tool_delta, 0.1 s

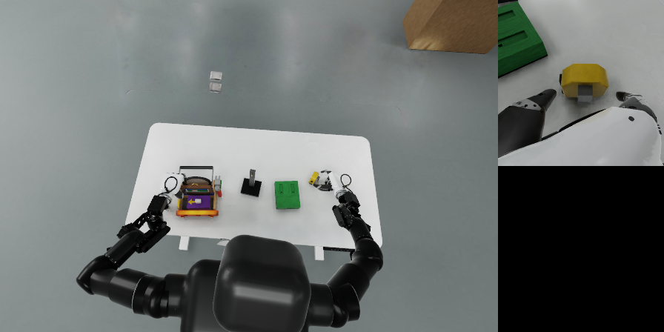R 358 1212 468, -64 67 38, 50 -1 87, 71, tips -17 104 205, -14 192 215, -32 110 174, -53 115 167, -72 125 156. L -263 1091 388, 38 91 18, 5 -21 98, 27, tips 30 114 189, 33 177 200, 39 126 148, 60 131 142, 82 134 135. Camera 1247, 1 91 41, 100 -1 0

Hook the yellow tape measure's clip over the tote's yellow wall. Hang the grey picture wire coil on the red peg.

R500500500500500500506t500500500i500500500r500500500 L532462480489493492529t500495500i499508500m500500500r500500500
